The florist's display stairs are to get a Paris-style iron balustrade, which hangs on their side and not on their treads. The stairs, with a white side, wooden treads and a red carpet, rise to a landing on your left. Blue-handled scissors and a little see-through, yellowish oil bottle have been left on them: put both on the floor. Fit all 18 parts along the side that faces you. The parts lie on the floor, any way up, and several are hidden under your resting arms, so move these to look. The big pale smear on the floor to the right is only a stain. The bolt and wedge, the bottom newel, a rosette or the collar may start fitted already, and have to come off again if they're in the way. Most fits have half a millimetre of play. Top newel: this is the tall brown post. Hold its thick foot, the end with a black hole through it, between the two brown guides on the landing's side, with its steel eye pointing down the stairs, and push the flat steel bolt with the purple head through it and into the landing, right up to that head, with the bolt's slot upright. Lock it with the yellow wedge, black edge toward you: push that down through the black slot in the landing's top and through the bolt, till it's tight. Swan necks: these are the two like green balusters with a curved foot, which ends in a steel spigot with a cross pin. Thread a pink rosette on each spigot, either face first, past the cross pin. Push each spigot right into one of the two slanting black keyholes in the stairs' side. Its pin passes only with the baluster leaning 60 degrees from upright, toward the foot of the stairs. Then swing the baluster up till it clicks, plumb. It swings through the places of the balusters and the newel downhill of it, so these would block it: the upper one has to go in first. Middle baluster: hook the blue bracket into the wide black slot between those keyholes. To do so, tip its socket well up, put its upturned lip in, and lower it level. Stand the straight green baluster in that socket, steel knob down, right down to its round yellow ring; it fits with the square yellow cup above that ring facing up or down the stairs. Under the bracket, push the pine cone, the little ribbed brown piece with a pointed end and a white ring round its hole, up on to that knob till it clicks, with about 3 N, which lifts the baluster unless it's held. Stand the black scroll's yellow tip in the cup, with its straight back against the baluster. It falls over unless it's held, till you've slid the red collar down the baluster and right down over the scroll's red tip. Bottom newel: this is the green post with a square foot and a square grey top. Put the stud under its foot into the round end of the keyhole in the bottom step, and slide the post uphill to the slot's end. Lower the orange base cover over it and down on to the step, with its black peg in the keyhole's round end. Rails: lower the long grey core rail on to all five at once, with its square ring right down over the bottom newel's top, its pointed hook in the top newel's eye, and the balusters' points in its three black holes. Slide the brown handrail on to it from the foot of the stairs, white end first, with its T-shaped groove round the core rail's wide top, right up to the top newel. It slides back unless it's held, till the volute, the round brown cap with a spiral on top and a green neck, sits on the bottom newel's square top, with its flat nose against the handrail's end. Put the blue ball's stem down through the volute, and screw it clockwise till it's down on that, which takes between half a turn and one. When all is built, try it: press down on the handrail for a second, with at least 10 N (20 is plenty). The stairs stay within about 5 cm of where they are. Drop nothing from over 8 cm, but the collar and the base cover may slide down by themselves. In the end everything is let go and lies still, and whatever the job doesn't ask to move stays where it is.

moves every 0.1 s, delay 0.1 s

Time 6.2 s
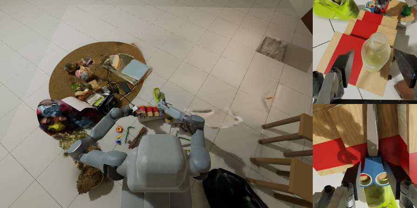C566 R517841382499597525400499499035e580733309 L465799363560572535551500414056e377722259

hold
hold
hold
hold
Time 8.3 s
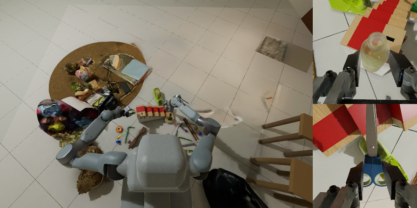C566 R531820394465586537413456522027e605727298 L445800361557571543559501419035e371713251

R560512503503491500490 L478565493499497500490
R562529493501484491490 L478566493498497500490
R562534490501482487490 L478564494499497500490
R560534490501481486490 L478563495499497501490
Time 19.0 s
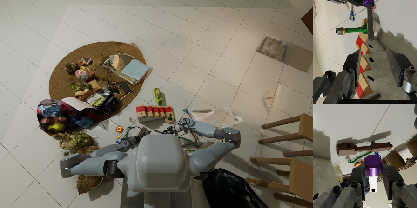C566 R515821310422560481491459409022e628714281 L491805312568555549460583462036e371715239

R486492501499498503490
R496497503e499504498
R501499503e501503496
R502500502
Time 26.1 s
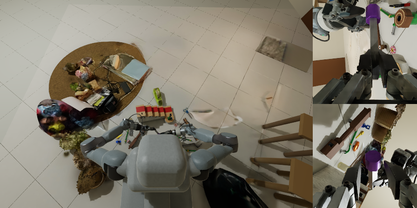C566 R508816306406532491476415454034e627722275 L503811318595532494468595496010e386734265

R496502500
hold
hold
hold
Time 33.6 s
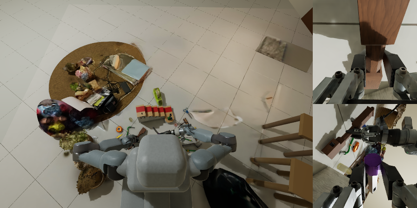C566 R507817306406532491476415454022e626723275 L454852307520593530414502552022e376721259

L514442490484478486490
L514442490483476486490
L513443490483476486490
L512443489483475486490
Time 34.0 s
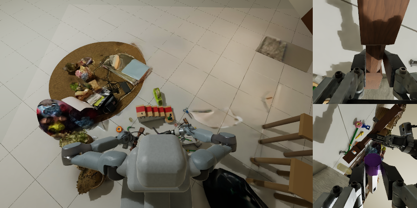C566 R507817306406532491476415454022e626723275 L459830300531594511406530514022e370707254

L509444488483475486490
L511447492483475486490
L510451496483475487490
L509460507483476487490
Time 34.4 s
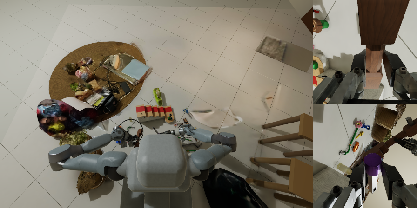C566 R507817306406532491476415454022e626723275 L463808295548588500417545467022e366695249

L507468515482476487490
L505478529482475487490
L504485538482474487490
L504492548482474487490
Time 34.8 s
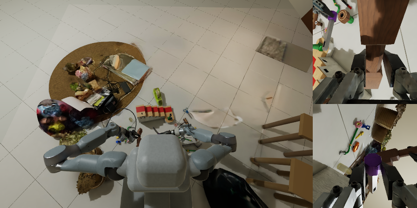C566 R507817306406532491476415454022e626723275 L467798303566575497447543427022e366693249

L503497554482475488490
L503500558482474488490e508533513
L503500558482474487490e509534512
L503500556481474487490
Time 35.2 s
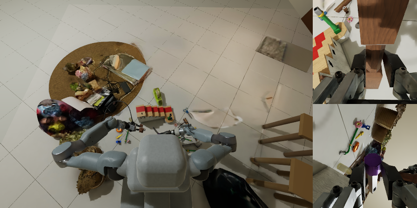C566 R507817306406532491476415454022e627723275 L470797324579561504487524404022e369704254

L503501556481474487490
R473501504499513492490 L502500545486479490490
R449503508498524486490 L501500533490485493490
R454490495498515493490 L500498518495493496490
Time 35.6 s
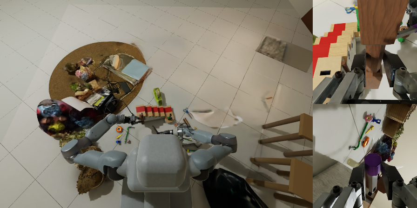C566 R499821310411544509456419461022e626725274 L472798342585551516519500402022e372713258

R452489495498514493490 L500498507
R471499506499513493490 L499497504
R452490496498514494490 L501496504
R473501505499513492490 L501496504
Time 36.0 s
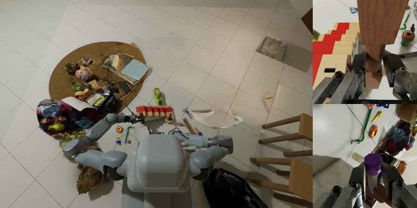C566 R486821312421556526438426474022e621732272 L472799343585550517520499402022e373714259

R464490495498509497490e477527497 L501497502
R474502505499513492490e471531497 L500498501
R476495500499508497490
R489495498
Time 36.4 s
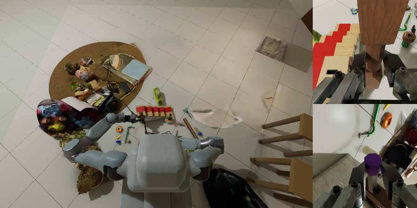C566 R473818311428561534432429483022e613741272 L472798343585550517520499402022e373714259

R502501502
R501501501
R501501501
R501501502
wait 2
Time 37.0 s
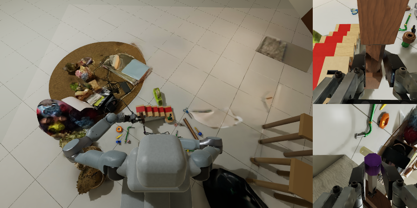C566 R473819312429561535432429484022e612742272 L472798343585550517520499402022e373714259

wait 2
L499500503
L498499506501500500490
L499500505
hold
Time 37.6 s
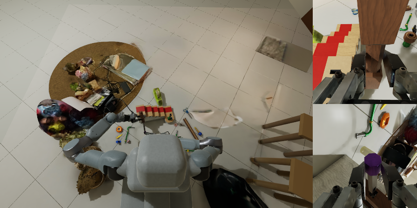C566 R473819312429561535431429484022e612742272 L471797345585550518520500402022e373715260

hold
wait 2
L501501501500501501490
hold
L500500502
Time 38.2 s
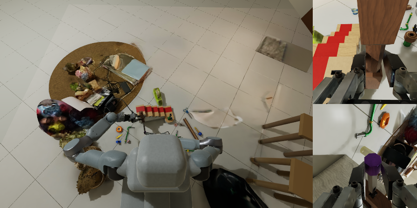C566 R473819312429561535431429484022e612742272 L472797345585550517520501402022e373715260

L499501502
L499500504
L499500505
L499500505
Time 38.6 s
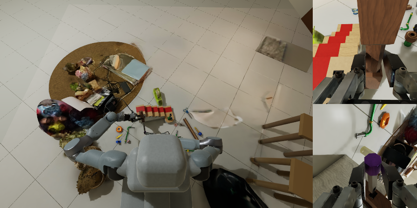C566 R473819312429561535431429484022e612742272 L471798346585550517519500402022e374715261

L499500503
hold
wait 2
R499500504
R499499508
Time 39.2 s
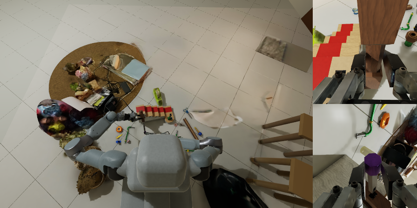C566 R473819312429561535431429484022e612742273 L471798347585550517519500402022e374716261

R498498511
R497497511500499501490
R497497511
R498498513500500501490
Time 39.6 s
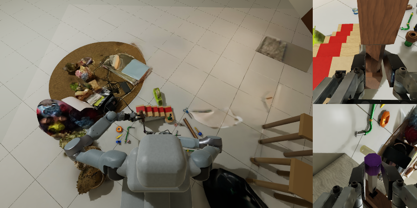C566 R473819316428561534432429484022e611742274 L471798347585550517519500402022e374716261

R498498507
R499499503
hold
hold
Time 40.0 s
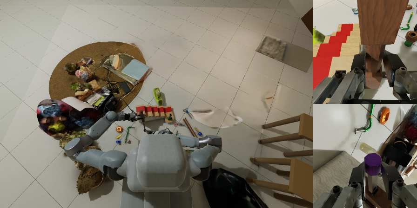C566 R472818318428560534432428484022e611742275 L471798347585550517519500402022e374716261

R499498500
R499498500
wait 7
R499499501
R499499502499500499490
R499499502
R498498502
R499500502
R499500504
